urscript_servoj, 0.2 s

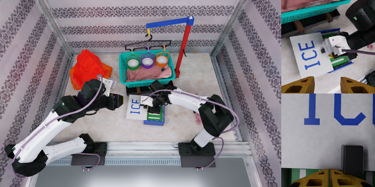R joints 41 93 57 -36 -21 -41, 218 -39 75, -2 45 -89, 100 -8 -6, 0. L joints -48 53 68 -56 3 -32, 176 107 305, 49 -58 -65, -40 -81 42, 26. Camera -164 -4 945, 50 2 -87, 0 -100 -2
servoj([0.7122, 1.6306, 0.9939, -0.6284, -0.3655, -0.7178]) # right
rq_move(255) # right
servoj([-0.8328, 0.9176, 1.1919, -0.9763, 0.0455, -0.5499]) # left
rq_move(184) # left

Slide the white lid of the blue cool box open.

servoj([0.7338, 1.6502, 1.0340, -0.5523, -0.3404, -0.6837]) # right
rq_move(185) # left
